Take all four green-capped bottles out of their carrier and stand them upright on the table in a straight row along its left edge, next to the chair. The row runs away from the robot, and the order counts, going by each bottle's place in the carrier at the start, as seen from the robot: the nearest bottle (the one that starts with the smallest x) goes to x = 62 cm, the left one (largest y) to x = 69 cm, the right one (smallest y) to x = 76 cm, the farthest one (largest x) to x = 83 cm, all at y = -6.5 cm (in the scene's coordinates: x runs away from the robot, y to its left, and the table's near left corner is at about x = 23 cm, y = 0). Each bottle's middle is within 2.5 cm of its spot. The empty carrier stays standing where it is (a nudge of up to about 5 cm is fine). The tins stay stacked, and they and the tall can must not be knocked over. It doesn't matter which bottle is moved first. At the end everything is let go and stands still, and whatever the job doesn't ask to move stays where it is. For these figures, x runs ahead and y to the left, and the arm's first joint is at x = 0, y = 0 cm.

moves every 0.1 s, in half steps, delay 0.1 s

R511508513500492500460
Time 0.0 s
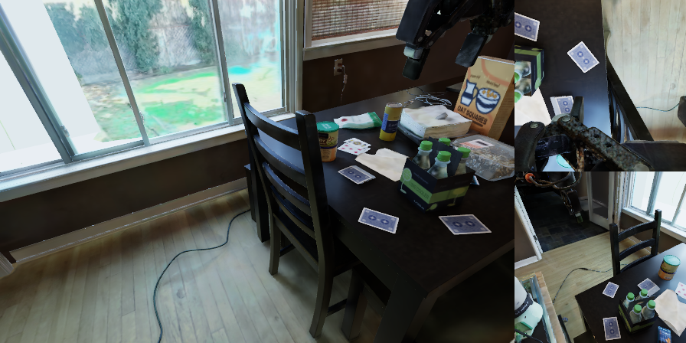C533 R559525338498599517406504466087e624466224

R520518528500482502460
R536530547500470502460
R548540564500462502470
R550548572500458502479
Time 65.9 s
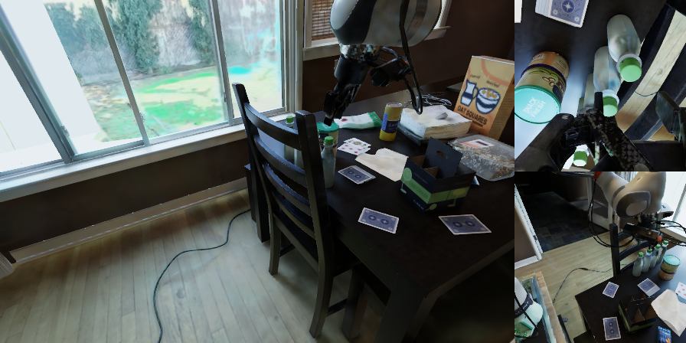C533 R549568416480596520431501427054e594455302

R555434439494500499500
R551446440494500499500
R534464451
R519478462
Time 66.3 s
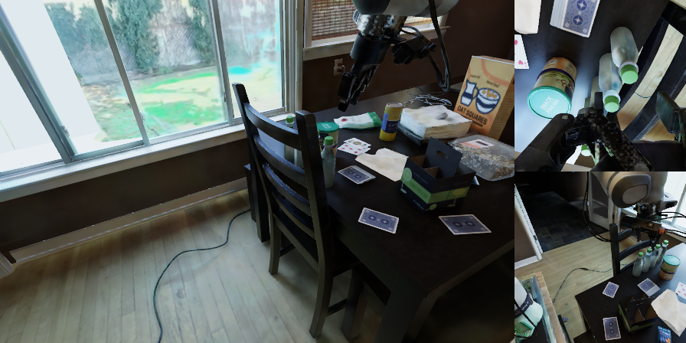C533 R557558412482596520431502427054e597451293

R510490471494500502500
R504496478494500502500
R504496480494500502500
R502494482494500502500
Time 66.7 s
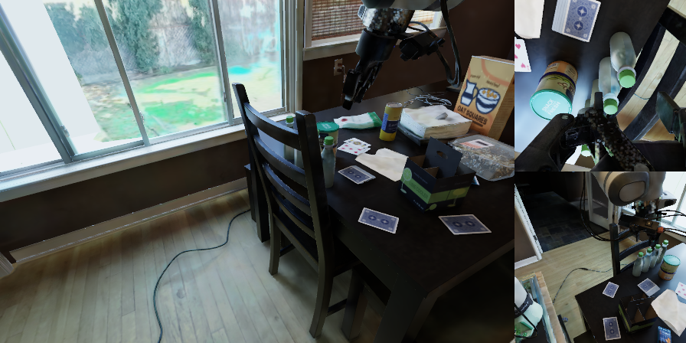C533 R558557409482596520431503427054e597450290

R503492484494500502500
R503492484494500502500
R503492484494500502500
R503492484494500502500
R503492484494500502500
R501492486
R499492490
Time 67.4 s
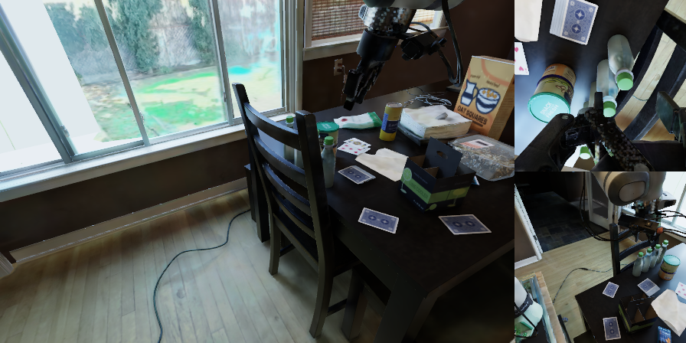C533 R558557408482597518431501427054e598450289

R500496494
hold
hold
R498504500
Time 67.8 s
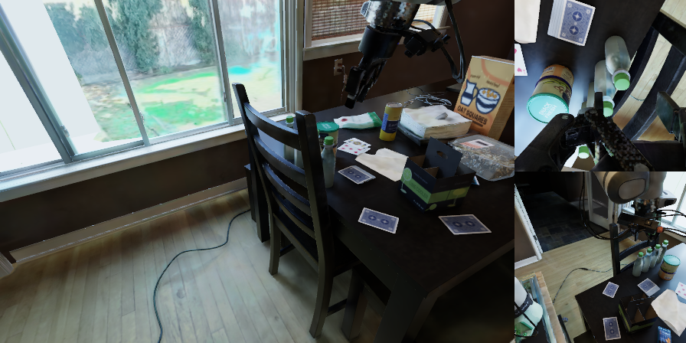C533 R559556407481597517431500427054e598450288

R498504500
R498504500
R498504500
R498502500
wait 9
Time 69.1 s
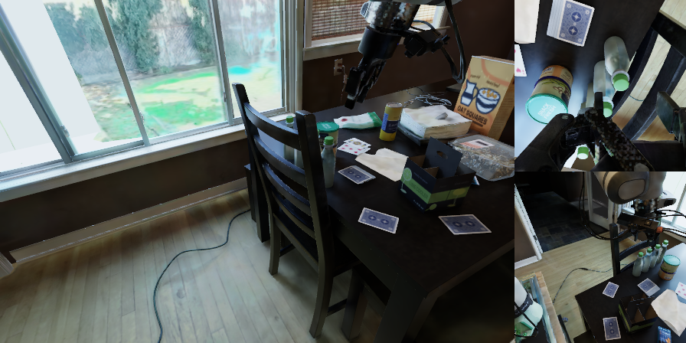C533 R559556407481597517431500427054e598450288

hold
hold
hold
hold
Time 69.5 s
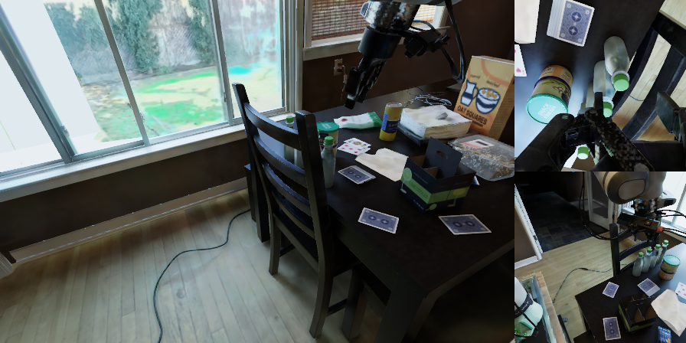C533 R559556407481597517431500427054e598450288

done
